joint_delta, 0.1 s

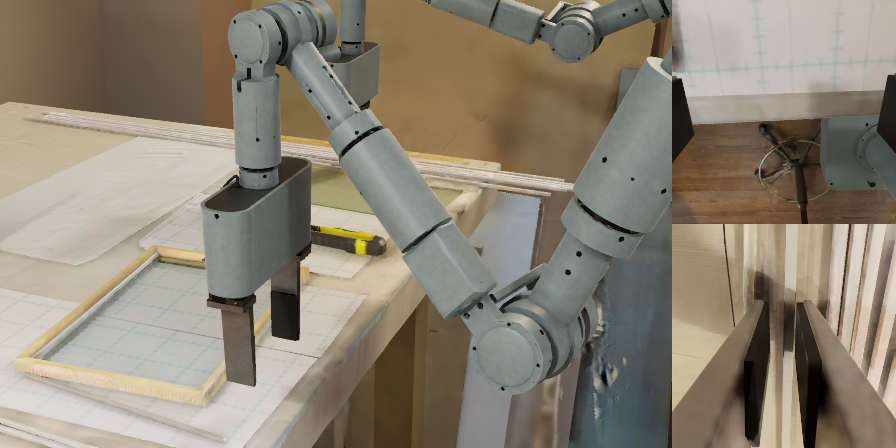R joints 153 -89 -92 -43 3 105 2, 649 -288 20, 1 0 -100, -1 -100 0, 12. L joints -113 -86 103 -112 -11 133 -17, 463 415 67, 0 0 -100, -1 -100 0, 88. Camera 56 1224 573, 35 -85 -38, -93 -38 0

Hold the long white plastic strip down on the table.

R498501501500499498504499 L499502498500498501502500
